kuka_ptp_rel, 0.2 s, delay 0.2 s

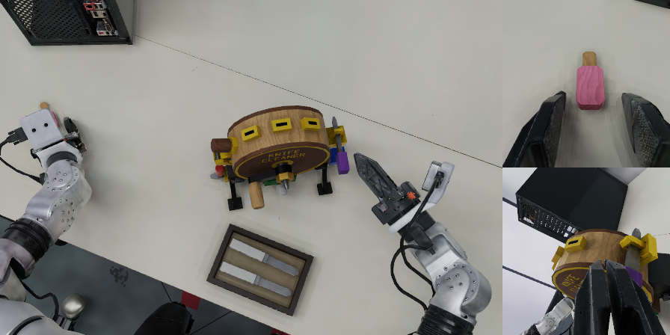R joints -52 -39 5 37 85 58 35, 399 -88 182, 52 85 2, 42 -24 -87, 0. L joints -21 64 -34 20 -92 -5 43, 319 423 16, 59 64 -50, 74 -67 1, 43. Camera 105 -38 942, 28 11 -95, 37 -93 0

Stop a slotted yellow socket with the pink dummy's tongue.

L: PTP_REL {A1 -0.64, A2 -0.42, A3 -0.13, A4 1.34, A5 0.19, A6 0.27, A7 -0.69}
L: GRIP(43.9)
